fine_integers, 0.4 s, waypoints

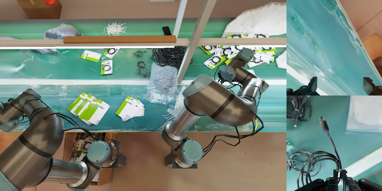R 496 -570 164, 8 -6 -99, 52 85 -1, 10. L 239 848 242, 29 41 -86, -82 57 0, 88. Camera -97 -4 1089, 46 2 -89, 1 -100 -1
49642,-57007,16430,8287,29304,-549,1017,23870,84820,24216,-12235,23573,3355,8758

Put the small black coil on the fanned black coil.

48089,-66777,11909,10548,28375,-647,3,23850,84828,24225,-12243,23567,3362,8755
